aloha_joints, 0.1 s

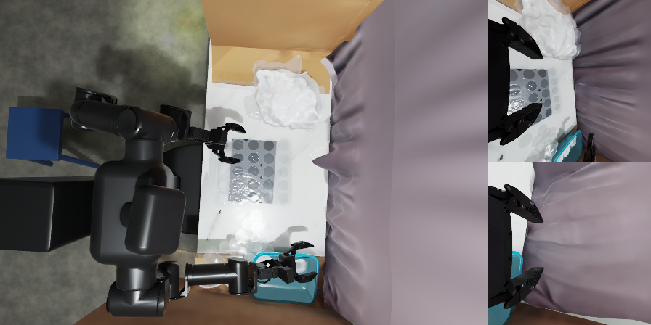R joints 0 -9 3 -89 -8 10 6, 578 -226 200, 95 15 -29, 15 -99 -1, 105. L joints 58 11 3 -144 7 26 -2, 263 218 214, 80 -13 -58, -15 -99 1, 105. Camera 264 112 1470, 0 3 -100, 100 4 0
[1.020, 0.189, 0.054, -2.506, 0.120, 0.445, -0.032, 1.00, 0.004, -0.161, 0.055, -1.561, -0.140, 0.176, 0.103, 1.00]

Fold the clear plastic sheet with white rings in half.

[0.980, 0.213, 0.049, -2.506, 0.112, 0.495, -0.041, 1.00, 0.004, -0.161, 0.055, -1.561, -0.140, 0.176, 0.103, 1.00]
